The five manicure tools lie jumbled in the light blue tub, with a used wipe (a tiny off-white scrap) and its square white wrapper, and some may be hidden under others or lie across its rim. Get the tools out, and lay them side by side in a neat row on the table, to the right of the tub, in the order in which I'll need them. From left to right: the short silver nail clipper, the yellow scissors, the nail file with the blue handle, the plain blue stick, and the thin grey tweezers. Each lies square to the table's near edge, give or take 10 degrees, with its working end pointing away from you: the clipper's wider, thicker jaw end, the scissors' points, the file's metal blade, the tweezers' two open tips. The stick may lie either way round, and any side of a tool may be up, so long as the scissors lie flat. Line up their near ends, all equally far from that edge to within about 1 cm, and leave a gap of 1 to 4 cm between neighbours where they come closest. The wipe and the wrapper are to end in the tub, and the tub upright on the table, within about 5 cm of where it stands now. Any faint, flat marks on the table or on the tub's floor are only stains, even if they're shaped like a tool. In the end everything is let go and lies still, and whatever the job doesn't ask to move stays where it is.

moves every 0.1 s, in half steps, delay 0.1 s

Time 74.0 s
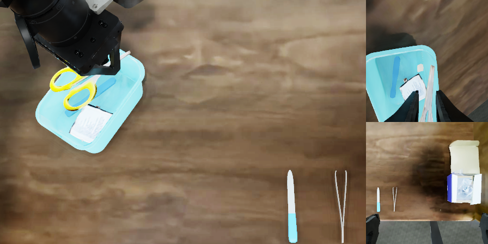C571 R564600285503590544600498498090 L464648317525596491572475436015

L490476481
L492472485
L491470486
L491470486
L491472486
L491470486
L491470486
L491470486
L491470486
L491470486
L491470486
L491472486
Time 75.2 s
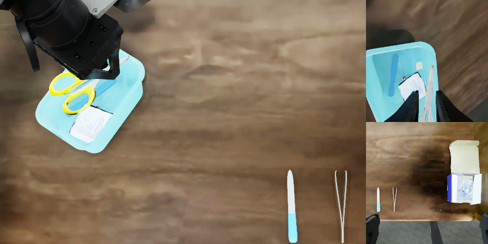C571 R564600285503590544600498498090 L464648316524596489572474436015

L494474490
L496480495
L497488496
L496492498
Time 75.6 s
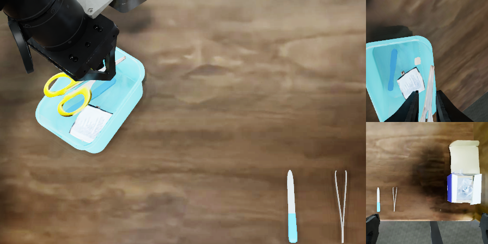C571 R564600285503590544600498498090 L463646315524596490572475436015

L496492498
L496492498
L496492498
L496492498
L496492498
L496492498
L498492499
L498492499
L498492499
L524496483506488501500
L549500467509476500500
L563500465512470499500
L583496475518464496500
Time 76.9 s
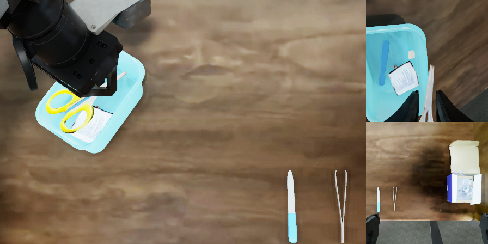C571 R564600285503590544600498498090 L465647309522597489576476439015

L584500485519458494500
L576506488519456494500
L576510488517454493500
L577514486518454491500
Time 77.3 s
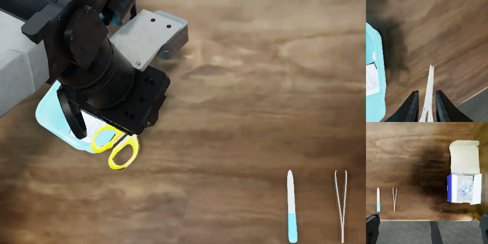C571 R564600285503590544600498498090 L477649301523597497583478449015

L571514489518456491500
L572518488520454488500
L572522488521452486500
L567522487521454486500
